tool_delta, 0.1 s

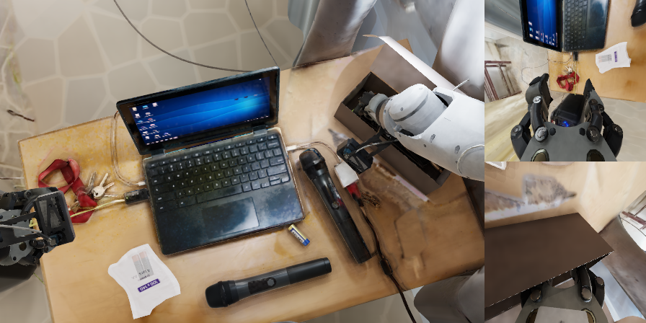R 257 1063 380, -18 91 38, -73 -38 57, 12. L -289 828 125, 42 79 45, 25 38 -89, 62. Camera 1104, 0 97 25, 100 0 0

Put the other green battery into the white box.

R500502501500500500513 L500500500500500500499
